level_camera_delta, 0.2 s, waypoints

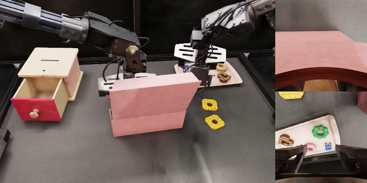R 194 462 609, 8 90 43, -98 0 19, 62. L -25 467 422, -4 99 10, -99 -2 -15, 39. Camera 530, 0 69 73, 100 0 0

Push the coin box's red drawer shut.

R500500500500501500501 L500450500500500498501
